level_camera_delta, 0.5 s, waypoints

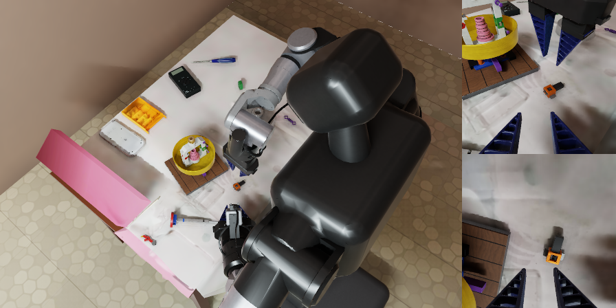R 14 1074 561, -5 99 12, 77 12 -63, 30. L -1 1056 428, -9 34 94, 100 0 10, 32. Camera 1153, -1 86 50, 100 1 0

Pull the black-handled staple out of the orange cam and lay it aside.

R520535494480529503501 L500500500500500500501
